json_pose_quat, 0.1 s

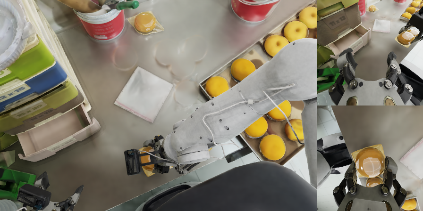R 296 -1 72, 11 40 -91, 97 -24 1, 78. L 329 247 178, 68 -62 -40, -67 -74 -1, 91. Camera 197 23 1001, 26 -12 -96, -42 -91 0
{"right": {"position": [0.296, -0.001, 0.072], "rotation": [0.128, -0.769, -0.602, -0.172], "gripper": 0.078}, "left": {"position": [0.329, 0.247, 0.178], "rotation": [0.196, 0.780, -0.303, 0.512], "gripper": 0.091}}

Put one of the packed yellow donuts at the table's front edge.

{"right": {"position": [0.280, 0.020, 0.059], "rotation": [0.135, -0.774, -0.595, -0.171], "gripper": 0.075}}
